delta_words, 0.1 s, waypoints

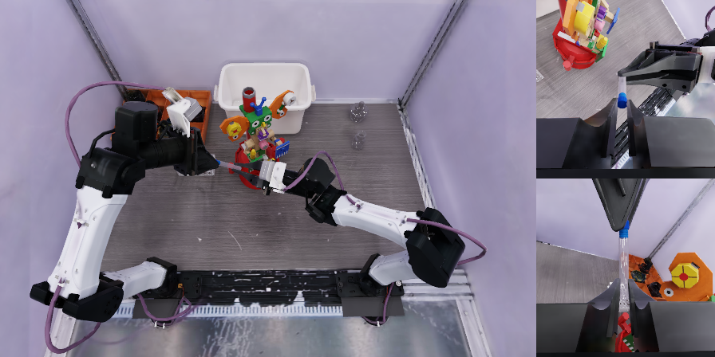R -75 651 401, -96 -19 19, 26 -49 83, 10. L -130 596 387, 70 51 50, 71 -38 -60, 11. Camera 968, 0 87 49, 100 0 0

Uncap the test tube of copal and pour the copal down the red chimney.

R down 1 tipaway 1 cw 1 close 10 L right 4 down 4 away 2 tipaway 0 close 11
